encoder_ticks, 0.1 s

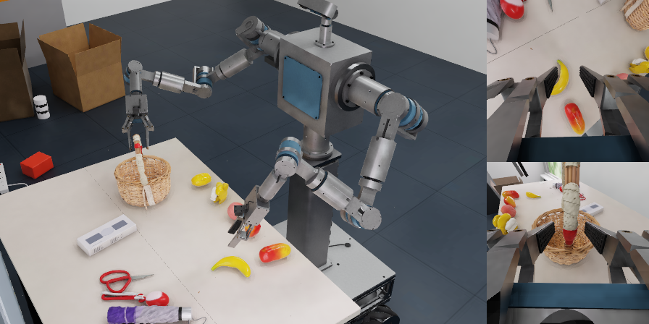R joints 136 -56 -81 -58 77 100 -73, 576 -344 168, 37 77 -52, 90 -43 0, 55. L joints -126 -73 119 -107 -46 101 -15, 536 245 135, 23 -39 -89, -52 -82 23, 42. Camera 1204 1305 1275, -46 -69 -56, -83 56 0
3596,1406,1128,1390,2921,3191,1219,55,617,1216,3399,829,1521,3202,1872,42

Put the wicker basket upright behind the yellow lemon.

3597,1413,1130,1391,2925,3199,1216,56,617,1216,3399,829,1521,3202,1872,43
